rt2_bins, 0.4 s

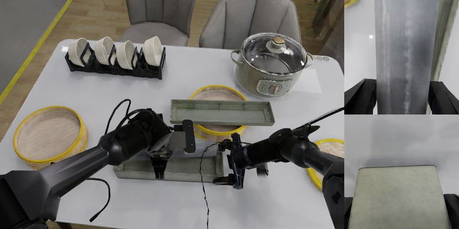R 334 -117 42, 6 63 -77, -100 1 -7, 80. L 328 43 129, 30 -5 -95, -95 -11 -29, 46. Camera 13 -6 734, 59 4 -81, 7 -100 0

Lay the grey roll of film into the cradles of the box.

0 128 128 128 128 128 128 144 123 130 122 134 130 120 250
